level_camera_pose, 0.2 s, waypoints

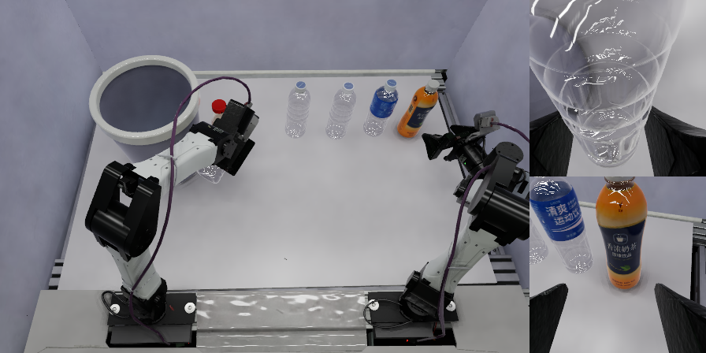R 471 823 601, -34 3 94, 94 4 34, 86. L -120 856 535, -7 84 54, 84 35 -42, 62. Camera 964, 0 87 49, 100 0 0
R618706400466503594594504534086 L470714384493584554584535458062

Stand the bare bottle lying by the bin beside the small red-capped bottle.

R614707398468509594594511531086 L476712395496569572583542464048
